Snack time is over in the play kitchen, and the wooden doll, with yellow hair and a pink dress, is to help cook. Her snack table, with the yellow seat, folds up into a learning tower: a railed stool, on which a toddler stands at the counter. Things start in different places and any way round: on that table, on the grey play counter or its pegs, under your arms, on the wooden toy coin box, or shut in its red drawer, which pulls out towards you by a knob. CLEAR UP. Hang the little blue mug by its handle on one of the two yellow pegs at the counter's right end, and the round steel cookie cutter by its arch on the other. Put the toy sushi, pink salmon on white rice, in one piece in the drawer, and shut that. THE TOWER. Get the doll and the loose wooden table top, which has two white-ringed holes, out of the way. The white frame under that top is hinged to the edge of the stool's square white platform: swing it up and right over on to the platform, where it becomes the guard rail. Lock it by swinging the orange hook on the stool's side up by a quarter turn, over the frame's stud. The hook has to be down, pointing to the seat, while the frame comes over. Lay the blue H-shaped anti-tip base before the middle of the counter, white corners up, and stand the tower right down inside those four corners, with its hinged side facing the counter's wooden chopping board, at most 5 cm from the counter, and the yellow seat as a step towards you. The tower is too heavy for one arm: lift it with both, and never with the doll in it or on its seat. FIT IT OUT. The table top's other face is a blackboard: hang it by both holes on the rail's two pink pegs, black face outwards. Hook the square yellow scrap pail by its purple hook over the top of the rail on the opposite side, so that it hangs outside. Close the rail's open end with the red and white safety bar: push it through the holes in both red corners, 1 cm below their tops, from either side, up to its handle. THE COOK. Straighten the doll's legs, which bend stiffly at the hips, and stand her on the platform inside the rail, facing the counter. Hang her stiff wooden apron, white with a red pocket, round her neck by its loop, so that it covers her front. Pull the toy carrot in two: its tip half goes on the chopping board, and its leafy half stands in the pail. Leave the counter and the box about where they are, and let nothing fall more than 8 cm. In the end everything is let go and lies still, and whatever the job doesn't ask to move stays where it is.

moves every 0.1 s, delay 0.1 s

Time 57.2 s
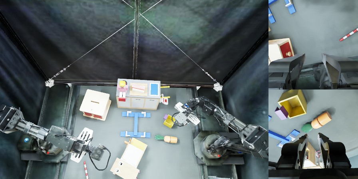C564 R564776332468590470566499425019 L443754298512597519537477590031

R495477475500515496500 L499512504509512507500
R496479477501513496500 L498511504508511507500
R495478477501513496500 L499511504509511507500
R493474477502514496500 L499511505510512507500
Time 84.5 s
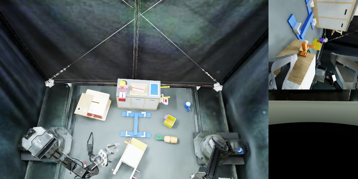C564 R500801254411500545455501411039 L480784302564534569484594469064

R490493505
R492493503
R492494501
R491493501
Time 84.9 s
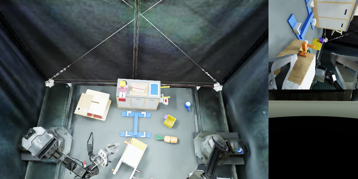C564 R497801257411500546454501411039 L480784302564534569484594469064

R491494503
R492495504
R494495503
R496495500
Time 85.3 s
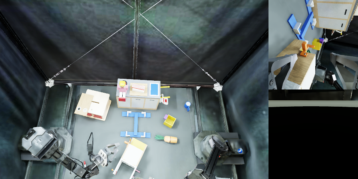C564 R495800257411500546454500411039 L480784302564534569484594469064

R498495499
R498496499
R499496498
R499496499
R499496499
R499496499
R499496499
R499497499
R499497500
R499496499
R499496500
R499497500
R499496499
R499496499499499501494
R499496499499499501494
